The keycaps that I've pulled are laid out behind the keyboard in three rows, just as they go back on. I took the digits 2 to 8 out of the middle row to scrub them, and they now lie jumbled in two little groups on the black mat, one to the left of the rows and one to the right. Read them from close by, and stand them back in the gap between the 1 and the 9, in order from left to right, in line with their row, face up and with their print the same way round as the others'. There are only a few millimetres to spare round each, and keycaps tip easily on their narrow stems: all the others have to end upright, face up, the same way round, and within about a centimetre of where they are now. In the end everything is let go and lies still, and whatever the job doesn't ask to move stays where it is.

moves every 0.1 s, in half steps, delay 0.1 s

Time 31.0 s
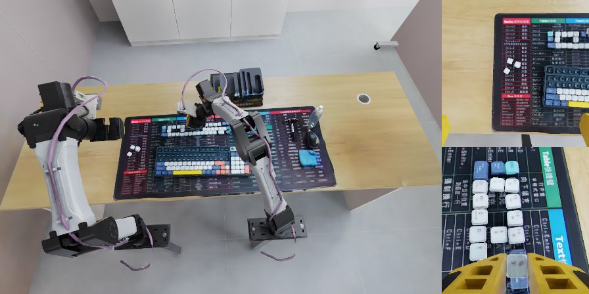C563 R460722393432573504499494600016 L408655343495587549600502507094

R480508471491488509500
R482508473491490509500
R487506479494492508500
R495502488496496506500
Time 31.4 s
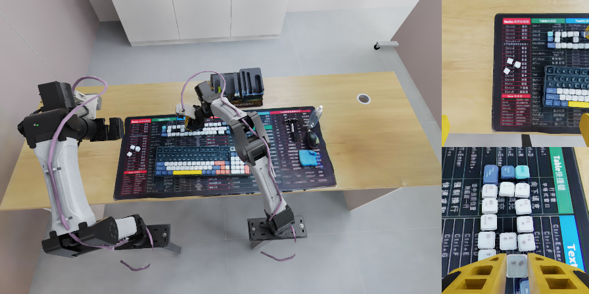C563 R458723391430572499496497600016 L408655343495587549600502507094

R498500496
hold
R500498504
R500496506
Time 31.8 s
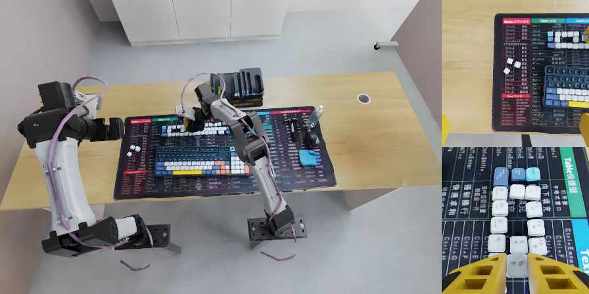C563 R458724389429570496494500600016 L408655343495587549600502507094

R502496506
R502498504
R502498504
R502498504
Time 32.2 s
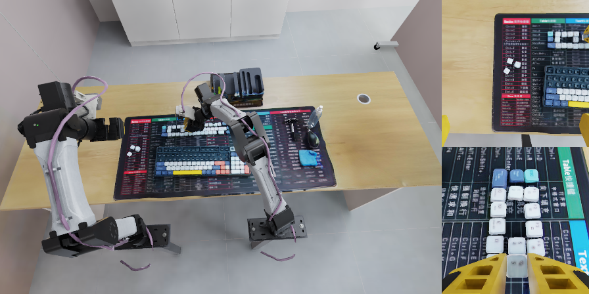C563 R457724389429570497494499600016 L408655343495587549600502507094

R502498502
hold
R502498502
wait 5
R502504502
R502510500498500498500
R502514500
R502518498496500498500
R502524498
R502528498494500496500
R502526498494500496500
R502522498
R502512500
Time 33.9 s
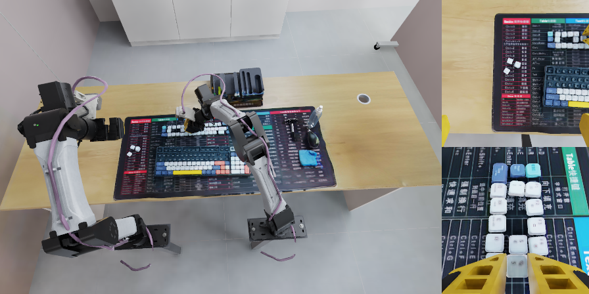C563 R458726389429570496494500600016 L408655343495587549600502507094

R500506500
R500506500
R500506500
R500506500
R500506500
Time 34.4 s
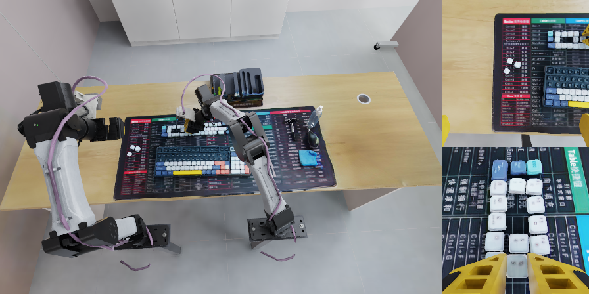C563 R458727389430571495494501600016 L408655343495587549600502507094

hold
hold
hold
hold
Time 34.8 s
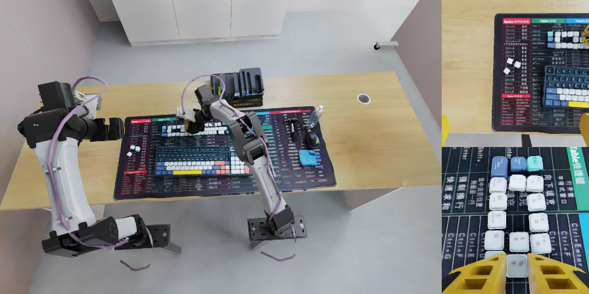C563 R458727389430571495494502600016 L408655343495587549600502507094

hold
R500496502502500500514
R500494502502500502506
R500482504504500502500
R498470504506500504495
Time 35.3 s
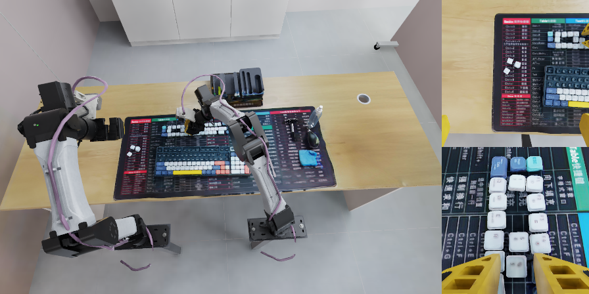C563 R458727389430571495494502600024 L408655343495587549600502507094

R496452506510500505500
R494436508514500507500
R509408511517504509505
R527378514523510511505
R554388509524518508500
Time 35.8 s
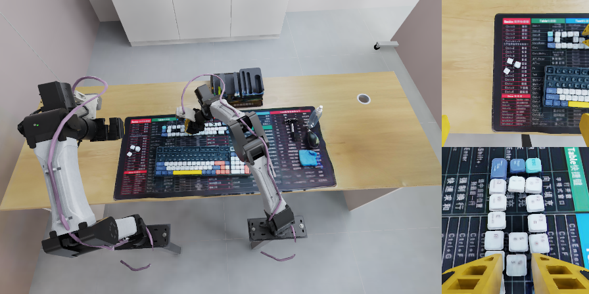C563 R458725389430571496495500600024 L408655343495587549600502507094

R575410513520526505500
R585444515516530501500
R589470514510532499500
R587478512508534497500
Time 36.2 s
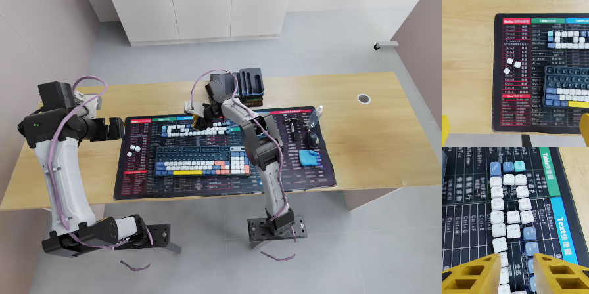C563 R470716389430571508506495600025 L408655343495587549600502507094

R584472509510532499500
R583462513512532499500
R585458515514532499500
R585460515514532499500
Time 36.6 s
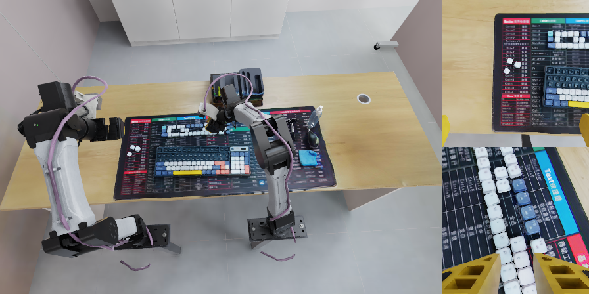C563 R484718388436574518522496598025 L408655343495587549600502507094

R587466512512532497500
R590468510510532497500
R588470508510532497500
R590470508508532497500
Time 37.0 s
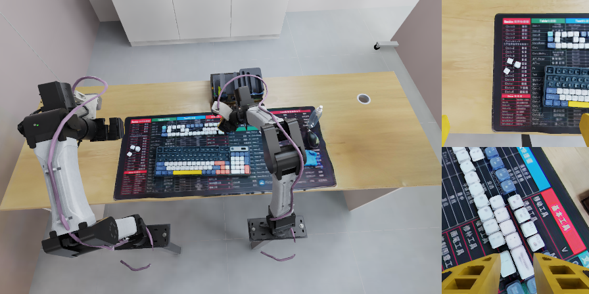C563 R499717389442576528537495593025 L408655343495587549600502507094

R590472506508532497500
R588472506508530497500
R590474504508532497500
R590474504508532495500
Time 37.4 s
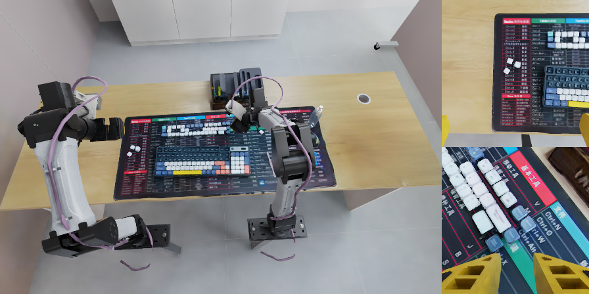C563 R513717389449578536551494586025 L408655343495587549600502507094

R588474504508530495500
R590476504506530494500
R590482502504530494500
R584486497502528494500
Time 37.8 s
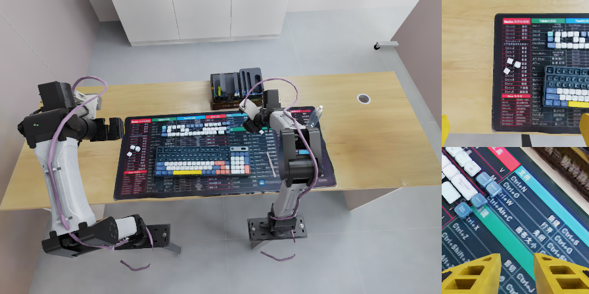C563 R528717390458580543564493577025 L408655343495587549600502507094

R559486494502520496500
R541496491498516498500
R529504488496512498500
R527512488494512500500
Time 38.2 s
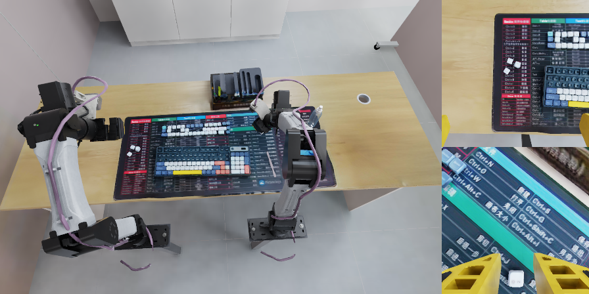C563 R537718390464582545572493569025 L408655343495587549600502507094

R525516488494510500500
R523520485494510500500
R517522485492506499500
R509526485492504499500
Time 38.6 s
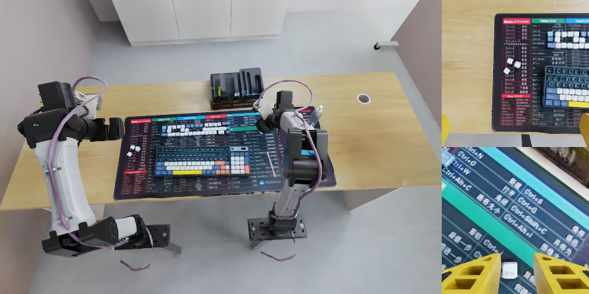C563 R540719390467583545574494567025 L408655343495587549600502507094

R507526486492504499500
R505524488494504500500
R505524488494504500500
R505518488
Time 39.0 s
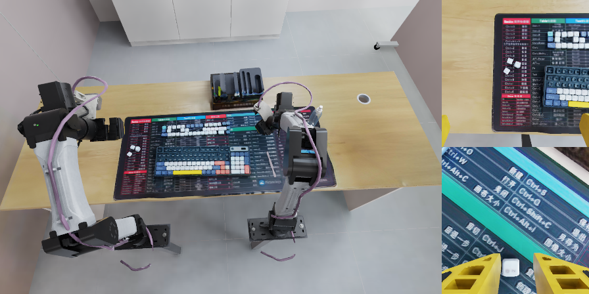C563 R541722389467584543575496566025 L408655343495587549600502507094

R503514490
R503510490
R503508490
R503508492
R503508492
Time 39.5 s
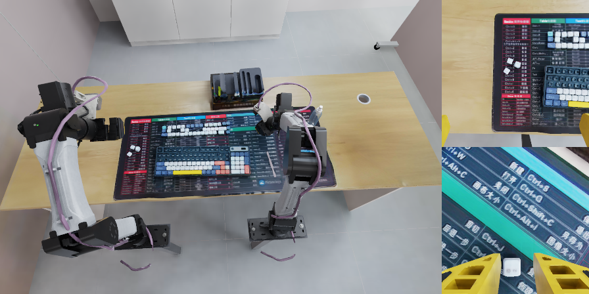C563 R541723389467585541575497566025 L408655343495587549600502507094

R502504496
hold
R502494504
R502494504
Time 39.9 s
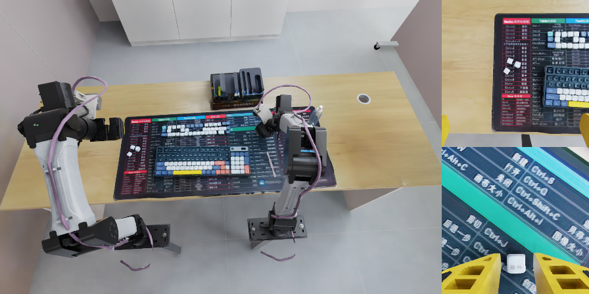C563 R541725387468585541576498565025 L408655343495587549600502507094

R502496502
R502496500
R500496500
R500496500
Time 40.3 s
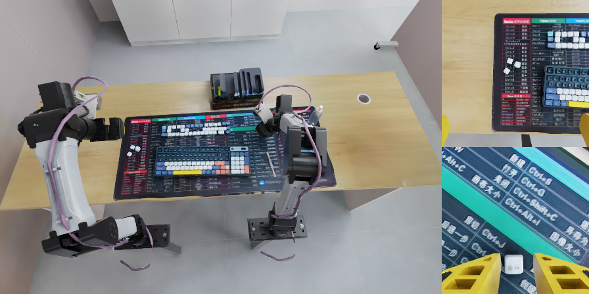C563 R542725388468585541576497565025 L408655343495587549600502507094

R500496500
R500496500
R500496500
R500496500
R500496500
R500496500
R500494500
R500496500
R500494502
R500496500
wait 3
